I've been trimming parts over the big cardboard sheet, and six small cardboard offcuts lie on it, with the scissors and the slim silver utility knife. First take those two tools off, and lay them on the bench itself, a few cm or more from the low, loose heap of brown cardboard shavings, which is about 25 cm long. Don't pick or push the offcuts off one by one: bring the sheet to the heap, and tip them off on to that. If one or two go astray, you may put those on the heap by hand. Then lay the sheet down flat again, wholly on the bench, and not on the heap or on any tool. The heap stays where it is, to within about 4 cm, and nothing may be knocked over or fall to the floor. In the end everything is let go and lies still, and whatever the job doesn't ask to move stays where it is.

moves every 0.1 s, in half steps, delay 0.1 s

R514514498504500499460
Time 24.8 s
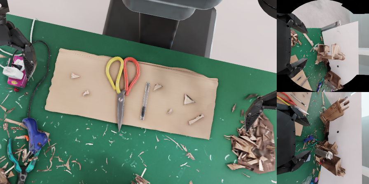C579 R420685288503558418400497495108e454642416 L576685249459556428414502551108e599651378

R529530497510500499460
R553552492516498500460e443490498
R572568489520498499464e426502487
R591580493526494496480
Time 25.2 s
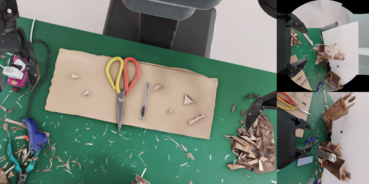C579 R429698287501569427400497496060e447646413 L576685249459556428414502551108e599651378

R595574488523496496490
R599564484520498496500
R603560486520498496500e491588424
R606552486519500497500e520594415
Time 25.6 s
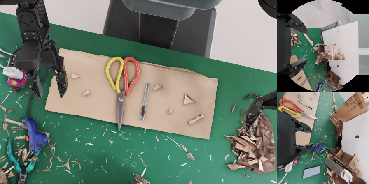C579 R446711287502579439400499496054e444657403 L576685249459556428414502551108e599651378

R603550488520502499500
R614544489520504496500
R617540487519506494500
R610542493520506496500
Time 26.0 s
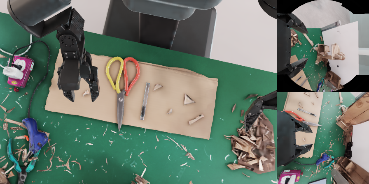C579 R467721286500587451400500499054e454672388 L576685249459556428414502551108e599651378

R602548497523508499500e555538429
R602552500521506497500e559528442
R588550499517502496500
R552546503512500498500
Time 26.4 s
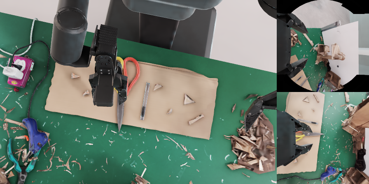C579 R484731287498594465400499504054e462678377 L576685249459556428414502551108e599651378

R529544504509502498500
R512536505507500499500e460506487
R507524502e451506486
R496514501
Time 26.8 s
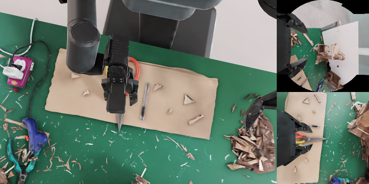C579 R488738287499595469400500505054e461679375 L576685249459556428414502551108e599651378

hold
hold
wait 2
R501504502
R503508500
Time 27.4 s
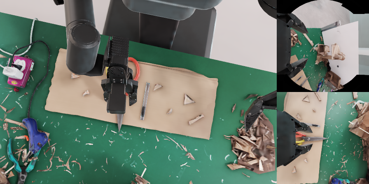C579 R488739287499595469400500505054e457679374 L576685249459556428414502551108e599651378

R504512502
R504512502501500502500e460502487
R503506503e452502483
R497508500
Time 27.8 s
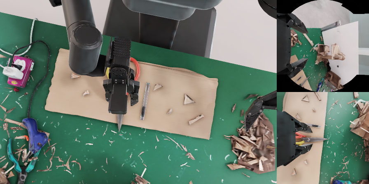C579 R489741288498595470400500505054e453679373 L576685249459556428414502551108e599651378

R500510500
R500510500
R501508502e477500491
R500508500e475500489
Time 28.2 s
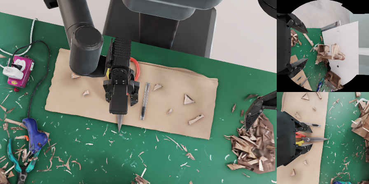C579 R489742288498595470400500505054e450679372 L576685249459556428414502551108e599651378

R497508500
R500508500
R498510501
R500500500
